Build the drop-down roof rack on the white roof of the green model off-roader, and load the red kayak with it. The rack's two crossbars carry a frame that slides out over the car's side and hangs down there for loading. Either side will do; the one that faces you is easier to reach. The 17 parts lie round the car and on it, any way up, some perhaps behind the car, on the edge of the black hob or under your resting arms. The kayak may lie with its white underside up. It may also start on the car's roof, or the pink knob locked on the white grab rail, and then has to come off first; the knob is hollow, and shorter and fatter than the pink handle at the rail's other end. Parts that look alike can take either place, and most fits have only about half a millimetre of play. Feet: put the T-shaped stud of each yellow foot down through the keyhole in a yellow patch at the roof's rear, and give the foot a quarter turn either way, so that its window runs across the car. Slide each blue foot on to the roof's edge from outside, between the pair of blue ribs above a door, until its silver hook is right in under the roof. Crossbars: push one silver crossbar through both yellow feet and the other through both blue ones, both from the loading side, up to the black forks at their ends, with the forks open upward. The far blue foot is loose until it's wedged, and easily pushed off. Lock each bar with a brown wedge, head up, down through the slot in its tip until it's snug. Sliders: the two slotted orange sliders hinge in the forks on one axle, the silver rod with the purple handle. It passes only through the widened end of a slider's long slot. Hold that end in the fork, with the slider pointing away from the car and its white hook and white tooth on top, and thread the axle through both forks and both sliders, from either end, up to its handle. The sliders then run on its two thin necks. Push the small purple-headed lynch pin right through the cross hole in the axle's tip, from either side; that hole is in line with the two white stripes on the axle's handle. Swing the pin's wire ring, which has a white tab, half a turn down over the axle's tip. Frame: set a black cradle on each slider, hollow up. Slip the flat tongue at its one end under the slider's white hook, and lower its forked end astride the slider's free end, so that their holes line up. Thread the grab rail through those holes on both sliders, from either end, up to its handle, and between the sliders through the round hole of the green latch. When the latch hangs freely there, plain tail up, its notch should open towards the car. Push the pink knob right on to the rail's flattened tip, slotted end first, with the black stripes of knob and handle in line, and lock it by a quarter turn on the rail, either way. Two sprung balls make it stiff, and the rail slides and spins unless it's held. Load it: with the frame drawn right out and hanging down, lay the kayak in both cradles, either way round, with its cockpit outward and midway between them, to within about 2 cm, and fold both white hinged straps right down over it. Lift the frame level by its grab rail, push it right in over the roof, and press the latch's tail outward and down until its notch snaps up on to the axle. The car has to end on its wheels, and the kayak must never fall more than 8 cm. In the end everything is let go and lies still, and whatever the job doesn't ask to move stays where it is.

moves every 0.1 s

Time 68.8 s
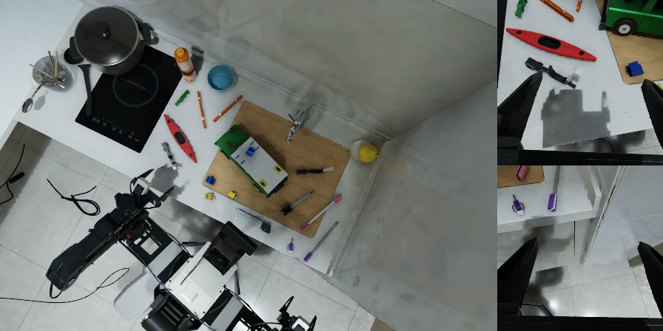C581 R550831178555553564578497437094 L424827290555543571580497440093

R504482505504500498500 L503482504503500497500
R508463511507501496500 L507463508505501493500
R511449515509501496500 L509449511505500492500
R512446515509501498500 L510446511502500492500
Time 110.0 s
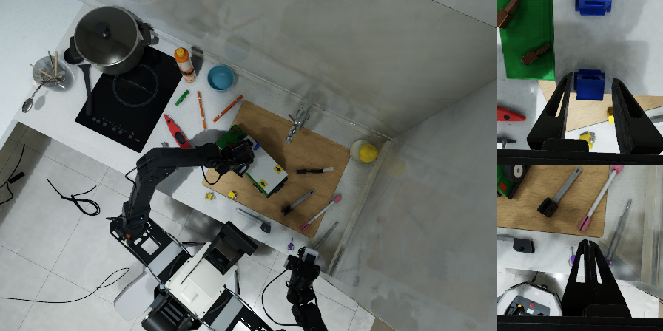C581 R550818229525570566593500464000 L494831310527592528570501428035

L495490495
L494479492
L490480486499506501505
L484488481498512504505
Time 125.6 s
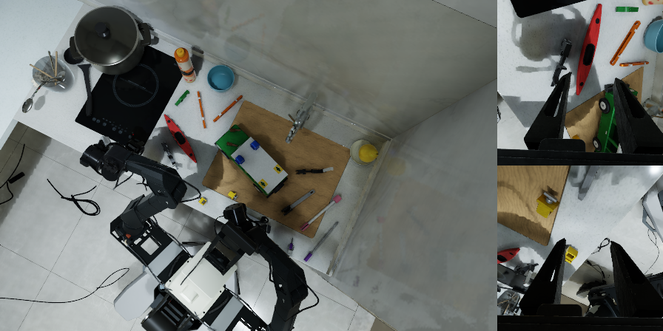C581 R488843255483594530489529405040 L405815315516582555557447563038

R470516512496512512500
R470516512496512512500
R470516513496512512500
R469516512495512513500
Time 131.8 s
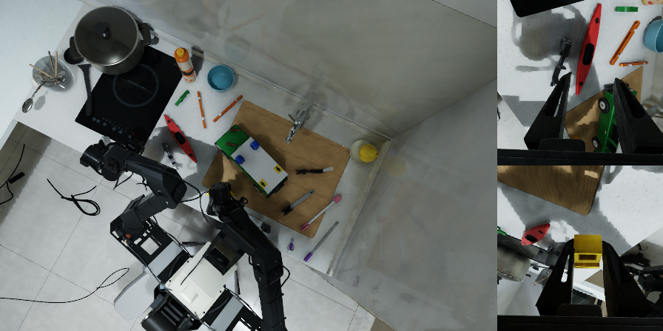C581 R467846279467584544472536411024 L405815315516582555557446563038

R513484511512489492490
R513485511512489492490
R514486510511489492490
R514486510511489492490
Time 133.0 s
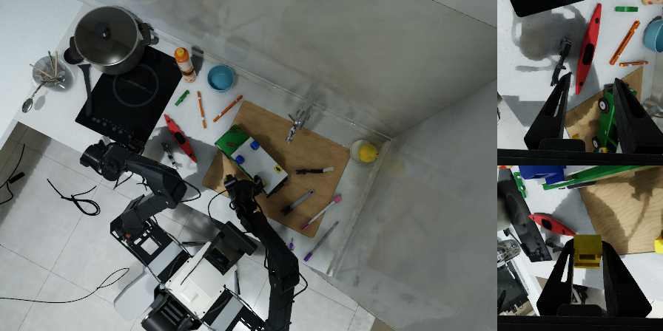C581 R485834291471570566537571440024 L405815315516582555557446563038

R515487508512488493490
R516488508512489493490
R516488507511489493490
R515488506511489492490
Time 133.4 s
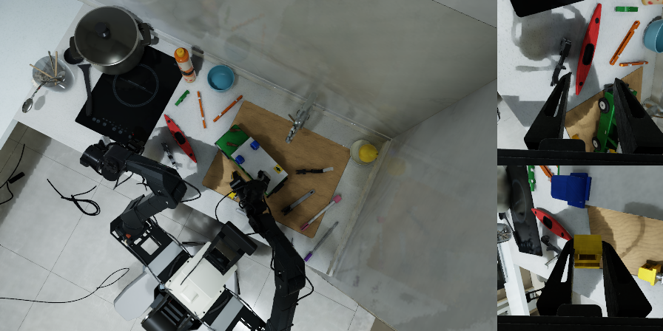C581 R492831294468563571555573460024 L405815315516582555557446563038

R516488506512489492490
R516488506512489493490
R517489506512489493490
R517488506512489492490
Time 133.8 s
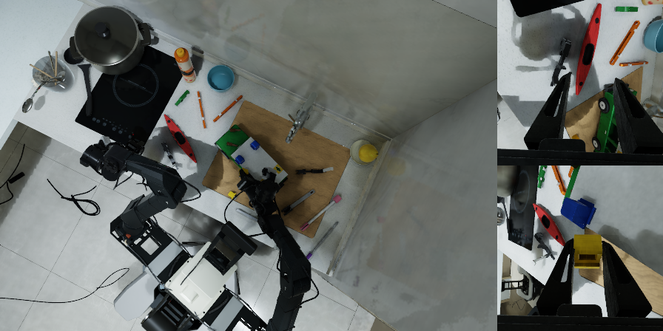C581 R498828297464556575570569483024 L405815315516582555557446563038

R517488505511489492490
R516487505512488492490
R517489505512488492490
R517490505511489492490
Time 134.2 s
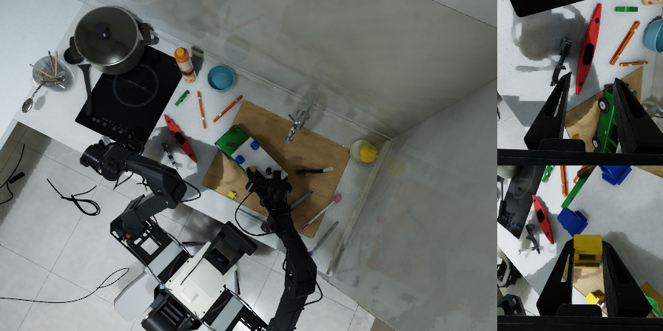C581 R505826298458550576580559506024 L405815315516582555557446563038

R517489505512489492490
R517488504512489492490
R517491503511489492490
R516493503511488492490
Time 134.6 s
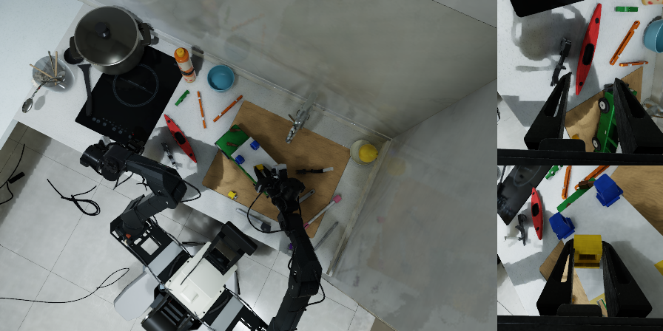C581 R511824300451544576585545529024 L405815315516582555557446563038

R516493503511488492490
R516494503511489492490
R515496502511488492490
R515497502511488492490
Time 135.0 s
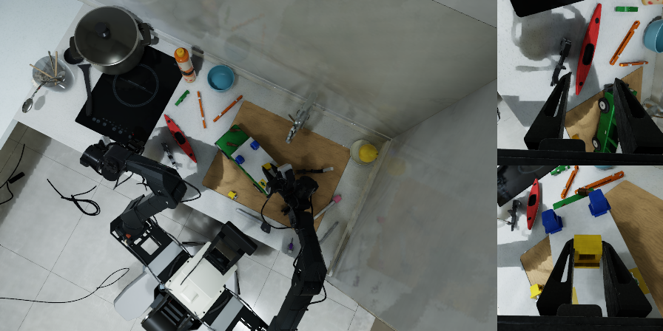C581 R518822300445539574583529547024 L405815315516582555557446563038

R516499502511489492490
R515500501511488492490
R514503500510488493490
R513505501508490494490
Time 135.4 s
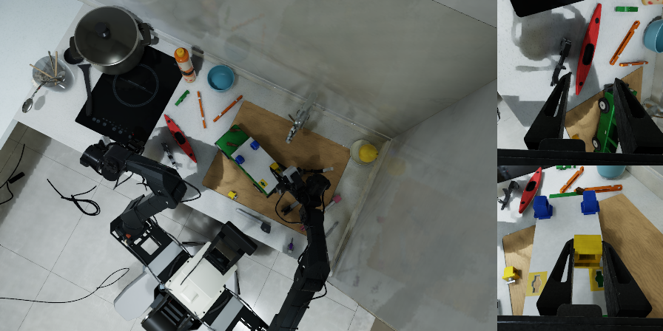C581 R525822300437535570576507565024 L405815315516582555557446563038

R509505501506493496490
R503506501503496498490
R499507500
R498507500501498500490
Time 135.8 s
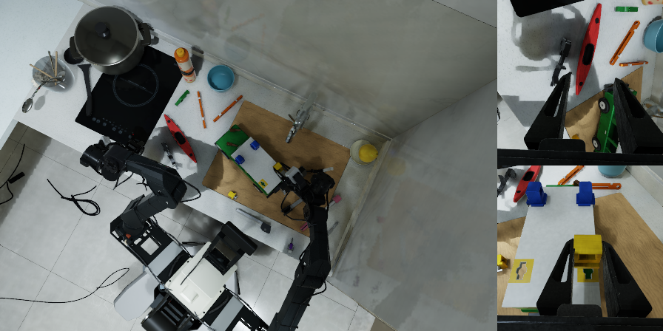C581 R527824301436535568573502568024 L405815315516582555557446563038

R498507499502497500490
R499507499502497501490
R499508499
R498506500
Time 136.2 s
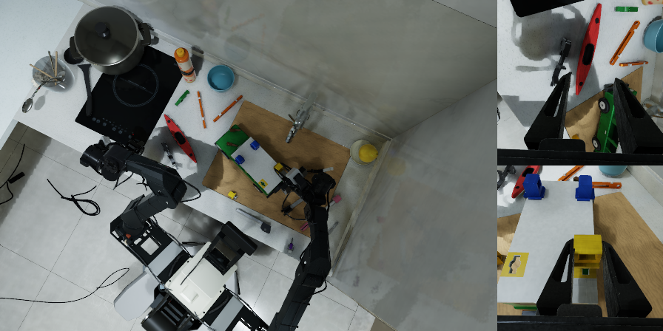C581 R528827301435534568572500569024 L405815315516582555557446563038

R497502500
R496499499
R497498499
R497498499
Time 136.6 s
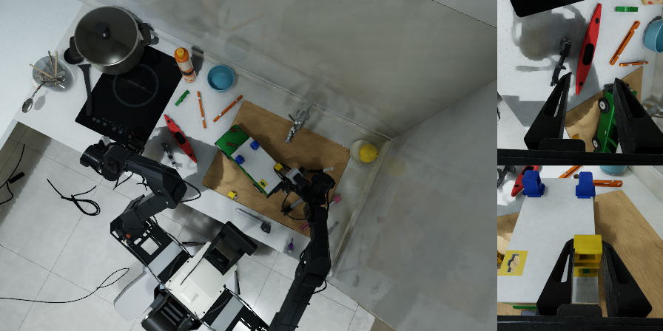C581 R528828301435534567572500569024 L405815315516582555557446563038

R497498499
R498499500
R498499500
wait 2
R502498500
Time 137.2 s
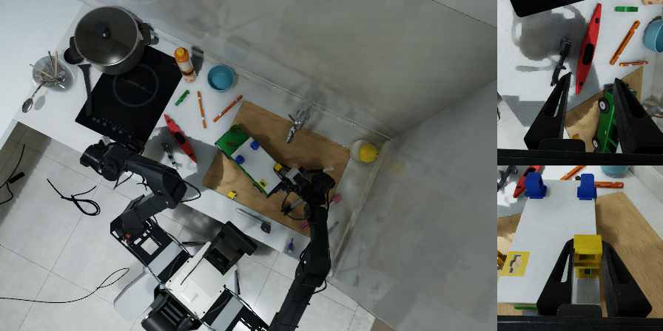C581 R528827300434534567571500570024 L405815315516582555557446563038

R505498499499501500490
R504499499
R503499500
R502498500
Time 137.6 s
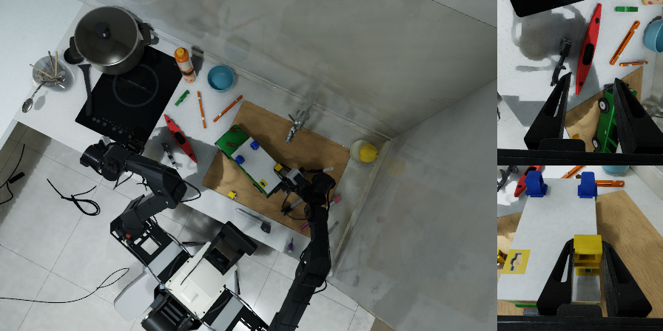C581 R528828300434534567571501570024 L405815315516582555557446563038

R501498500
R501498500
R501498500
hold
hold
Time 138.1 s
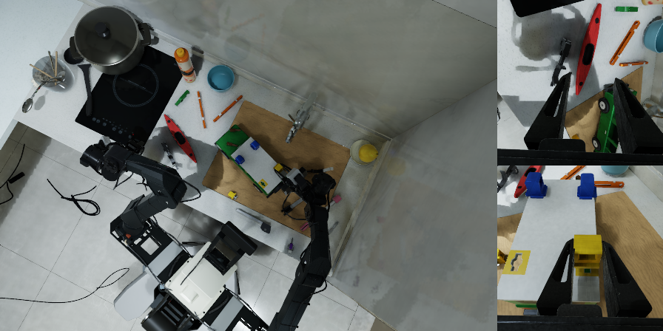C581 R528827300434534567572501570024 L405815315516582555557446563038

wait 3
R500503500
R500505500
R501506500
R500507500
R501506501
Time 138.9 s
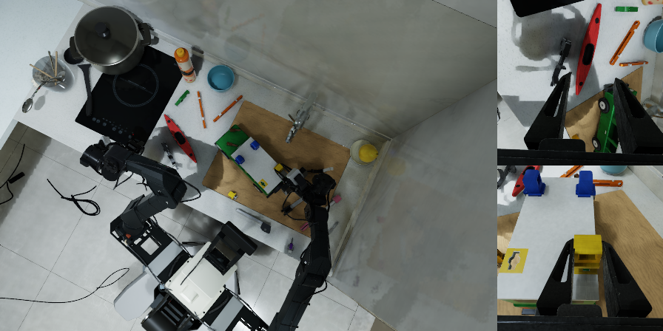C581 R529828300435534567572501569024 L405815315516582555557446563038

R502504501
R501503501
R499501501
R496501500
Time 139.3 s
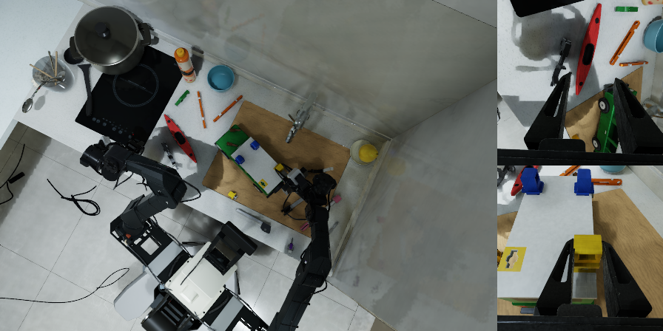C581 R529828300435534568572501569024 L405815315516582555557446563038

R496502499
R498504500
R501506500
R501506501
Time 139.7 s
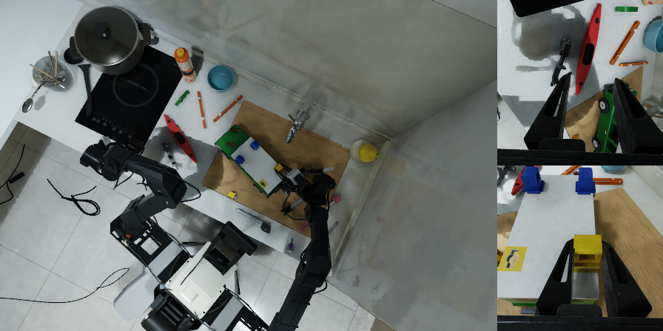C581 R529829300435534567572501569024 L405815315516582555557446563038

R500507500
R500507500
R500505501
R500505500
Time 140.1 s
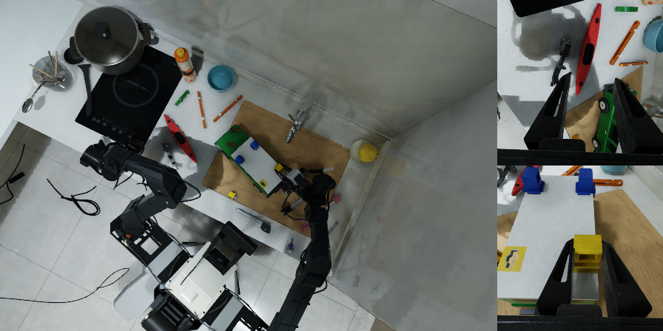C581 R529829300434534567572501570024 L405815315516582555557446563038

R500506500
R500505500
R500505500
R500505500
R500505500
R500505500
R500504500
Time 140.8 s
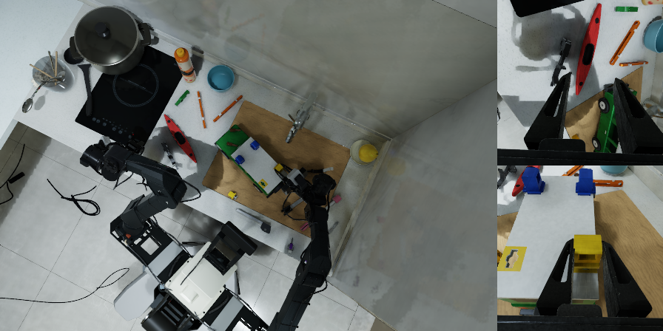C581 R529829300434533567572500570024 L405815315516582555557446563038

R500504500
R500504500
R500504500
R500504500
R500504500
R500504500
R500504500
R500503500
R500504500
R500501501
R499498501498501500490
R501499500
R502500499500500499490
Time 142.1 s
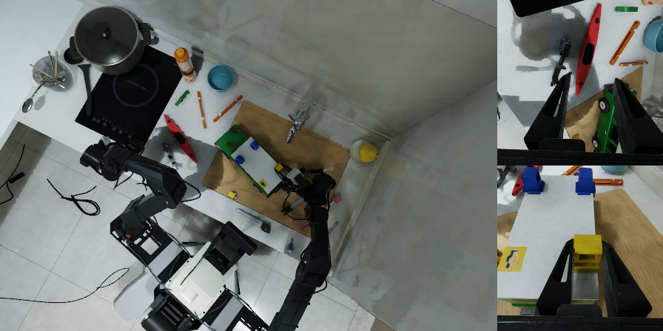C581 R529829300434534567572501570024 L405815315516582555557446563038

R501501500
R499502501
R500504501
R500506500
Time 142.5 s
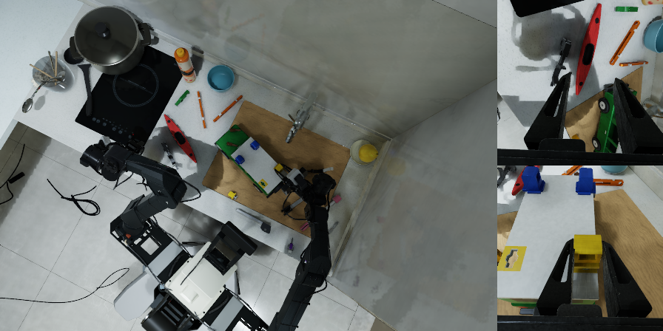C581 R529829300434534567572500570024 L405815315516582555557446563038

R500506500
R500506500
R500506500
R500506500
R500506500
R500506500
R500506500
R500506500
R500506500
R500506500
R500506500
R500506500
R501506500
R499500500
R498495500500500500490
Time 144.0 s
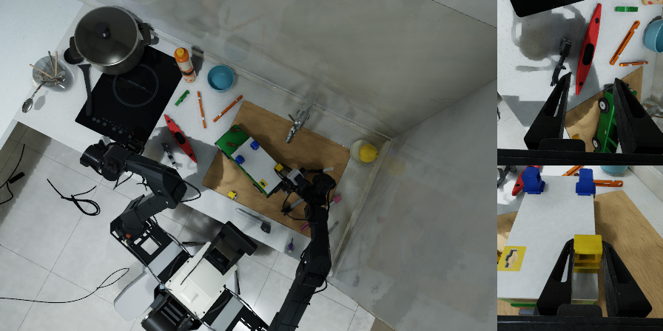C581 R529829300434533567571500570024 L405815315516582555557446563038

R498492501
R498489501501499500490
R499490500
R499486500503499501490
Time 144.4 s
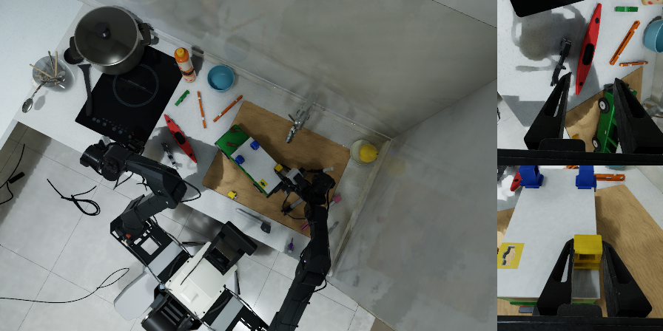C581 R529831300435536567572501570024 L405815315516582555557446563038

R499485500503499501490
R499485500503499501490
R499485500503499501490
R498485500503499501490
R499488500
R499490500
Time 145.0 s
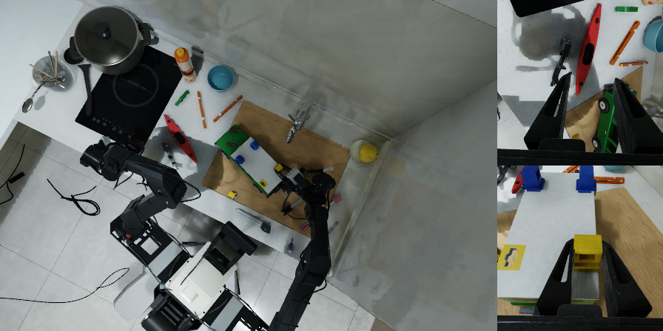C581 R529829300434535567571501570024 L405815315516582555557446563038

R499492500
R499496500
hold
hold
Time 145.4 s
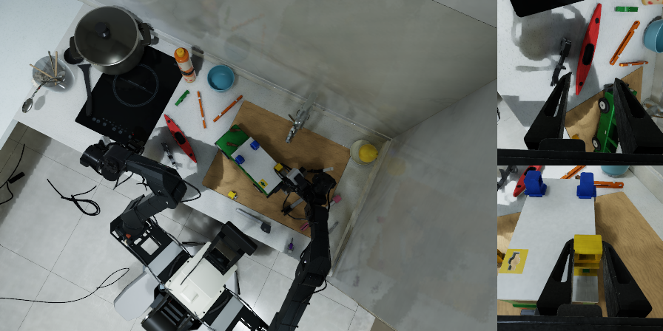C581 R528828300434534567571500570024 L405815315516582555557446563038

hold
R501499500500501500490
R502498500499502500490
R502497500
hold
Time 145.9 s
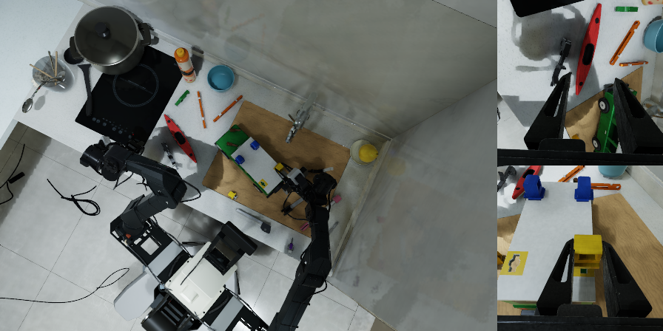C581 R529826301434533568572500570024 L405815315516582555557446563038

hold
R500502499
R500502499
hold
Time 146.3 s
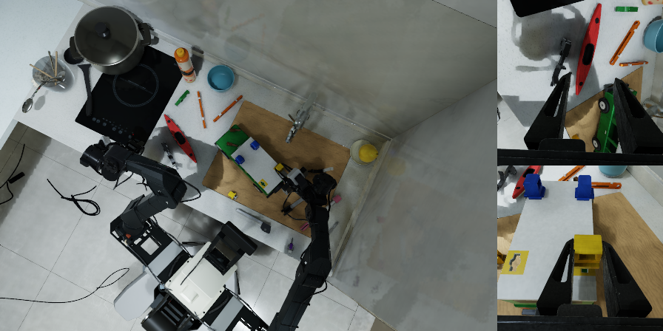C581 R529826300435534568572500569024 L405815315516582555557446563038

hold
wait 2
R499503500
R499505500500499500490
R499506499
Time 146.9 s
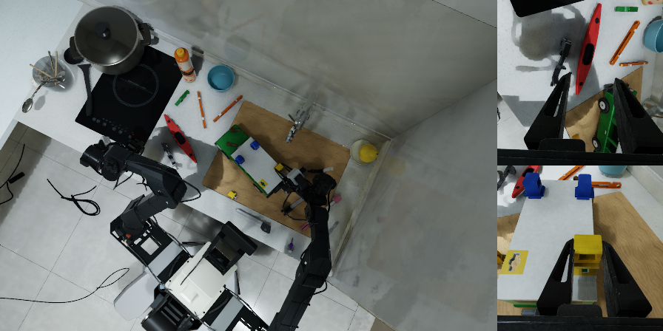C581 R529827300435534568572500569024 L405815315516582555557446563038

R500507499
R499508499
R499508499
R501506500
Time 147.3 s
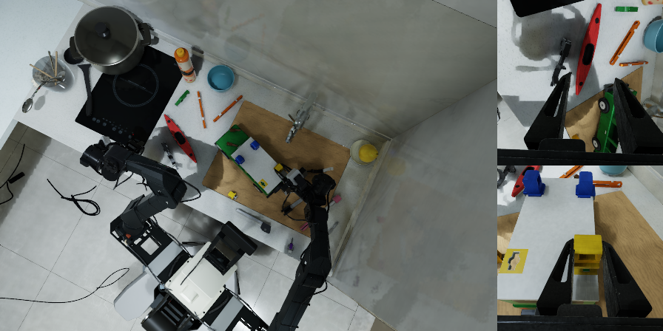C581 R529828300435534568572500569024 L405815315516582555557446563038

R502505501
R501504501
R500502500
R498501499
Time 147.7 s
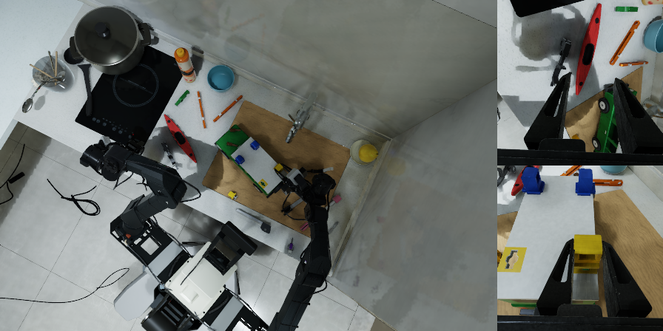C581 R529829300435534568572500570024 L405815315516582555557446563038

R498502499
R500505499
R502506500
R501507500
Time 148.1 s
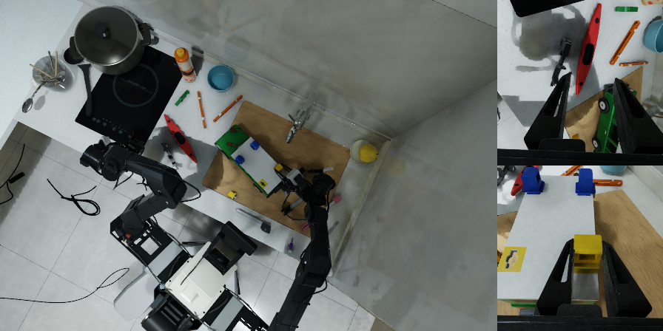C581 R529829300435534568572500570024 L405815315516582555557446563038

R500508500
R500507500
R500506500
R500506500
R500506500
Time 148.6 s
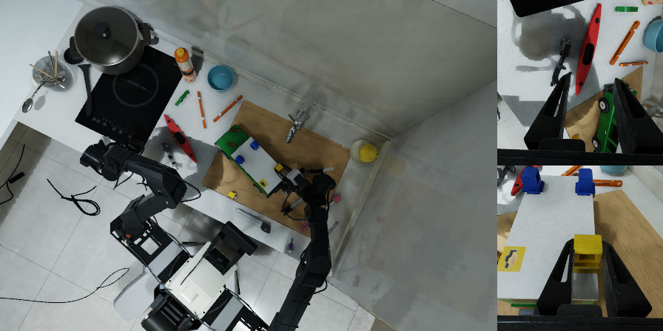C581 R529829300434533568572500570024 L405815315516582555557446563038

R500507500
R500506500
R500506500
R500506500
R500505500
R500505500
R500505500
R500505500
R500505500
R500505500
R500505500
R500505500
R499503500
R499502500498500499490
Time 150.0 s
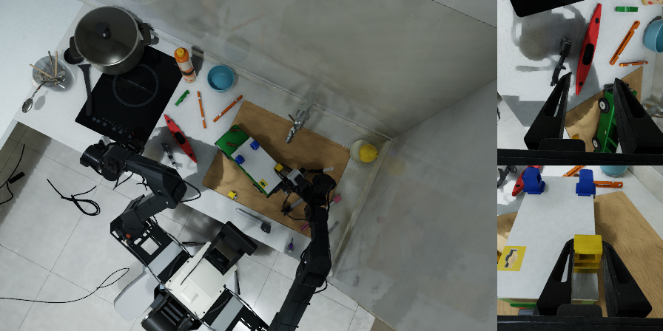C581 R529829300434533567571500570024 L405815315516582555557446563038

R501501499
R503500499
R501502500
R500499501
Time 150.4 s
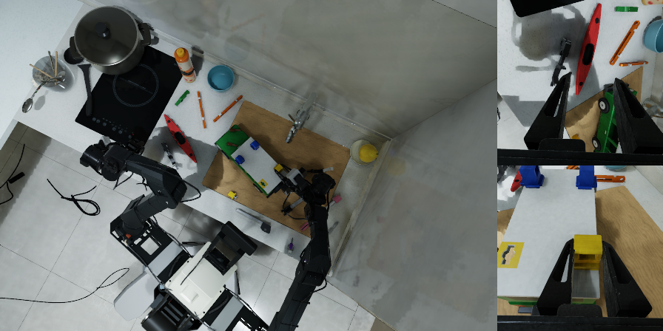C581 R529831300434535567571501570024 L405815315516582555557446563038

R500498501
R501499500
hold
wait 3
R500502500
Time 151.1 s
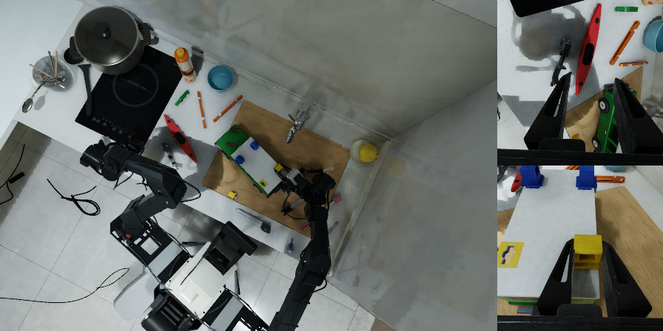C581 R529831300434534567571500570024 L405815315516582555557446563038

R501504500
R501503500
R500503500
R500503500
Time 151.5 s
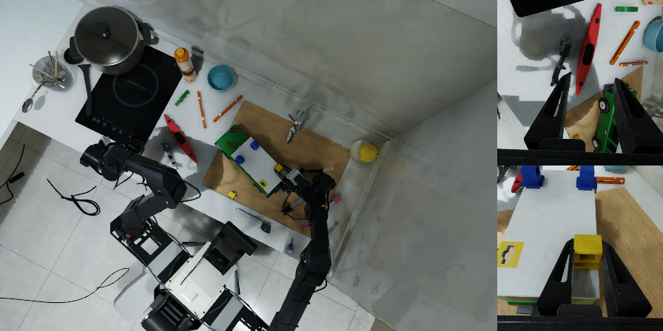C581 R529831300434534567571500570024 L405815315516582555557446563038

R501503500
R500503500
R500503500
R501503500
R500503500
R500503500
R500503500
R501503500
R500503500
R500503500
R500501500499508500490
R500500501500516500490
R501500500501519498490
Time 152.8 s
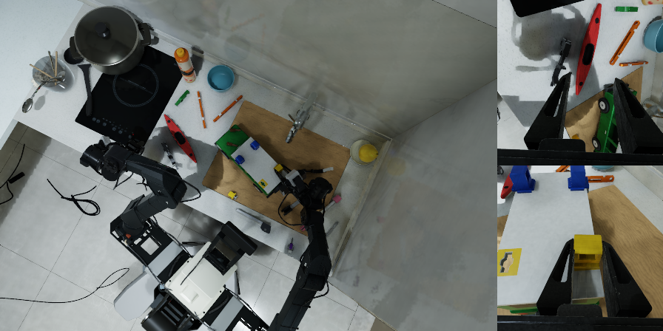C581 R529831300443533575580501560024 L405815315516582555557446563038

R501500500501519498490
R501500500500519499490
R501500500500518500490
R501500500501518500490
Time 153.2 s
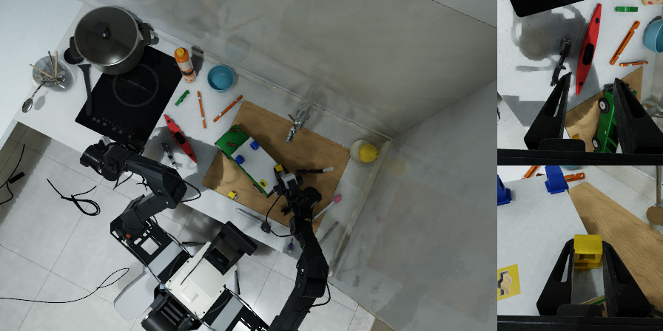C581 R529831301462534586592501540024 L405815315516582555557446563038

R501500499501518499490
R501501499500518499490
R501502499499518500490
R501502499500518500490
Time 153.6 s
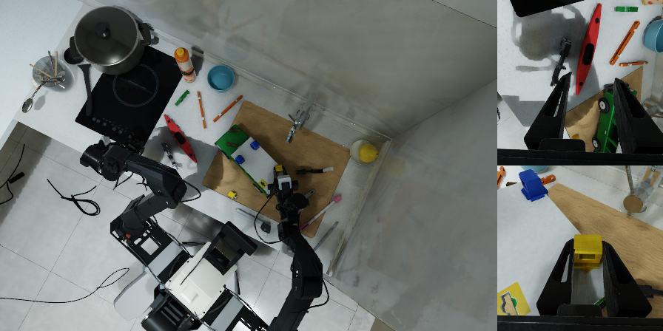C581 R529831301490533594599500511024 L405815315516582555557446563038

R501501499500518500490
R501501499499517500490
R501501499499517501490
R501501499500517501490
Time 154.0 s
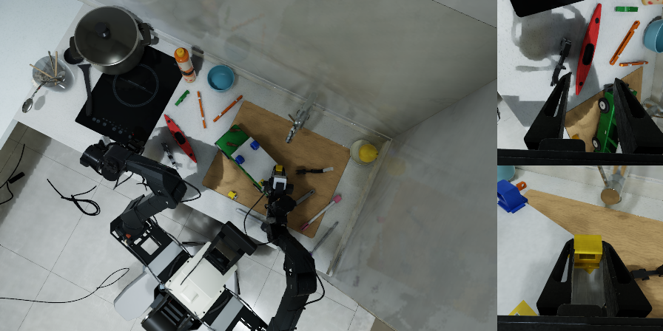C581 R530831301514533593599501484024 L405815315516582555557446563038

R501501499500517500490
R501501499499518500490
R501501499499518500490
R501501499499517500490
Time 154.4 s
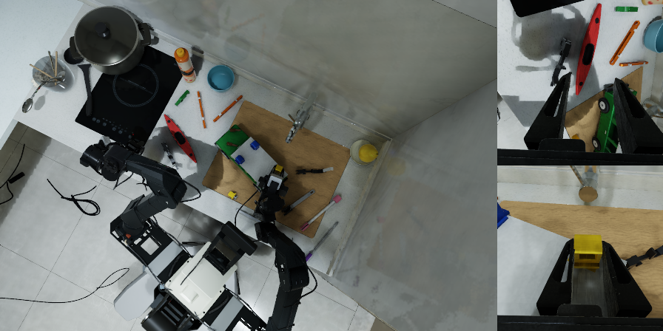C581 R530831300537533587592502460024 L405815315516582555557446563038

R501501498499518500490
R501501498499518500490
R501501498498518499490
R501502498498519499490
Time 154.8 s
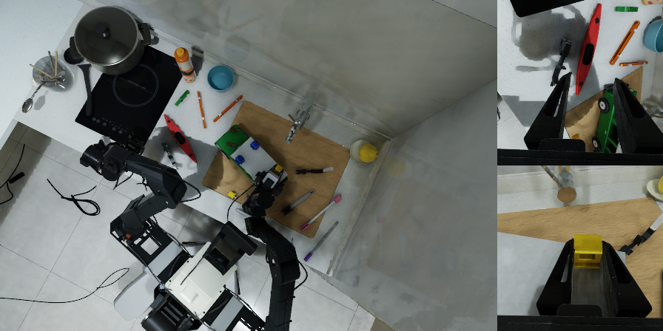C581 R530831300557533575579502439024 L405815315516582555557446563038

R501502497499520500490
R501502498499512500490
R501502498498504500490
R501502498
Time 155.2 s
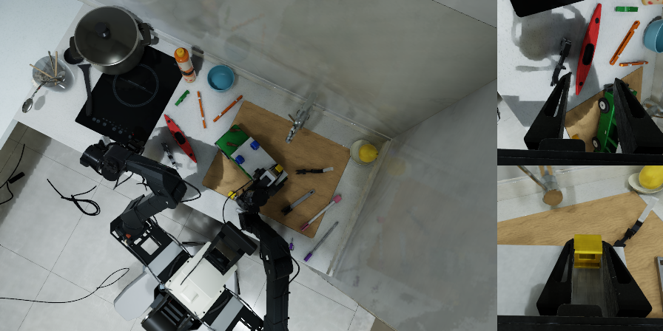C581 R530831300567533567570502429024 L405815315516582555557446563038

R501501498
R501501498
R501502498
R501501498
R501501498
R501501498
R501501498
R501501498
R501501498
R501501498
R501501498499501500514 L512507494494501496500
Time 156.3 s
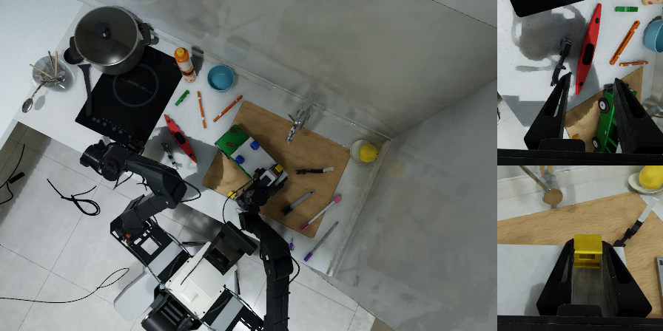C581 R530831300567533567570502429024 L405815315517582554556447564038

R501501498499501500513 L524514489488503492500
R494497491499501500511 L532517486486505490500
R487486489 L533517485486506491500
R487482478502497501500 L531516486487506493500
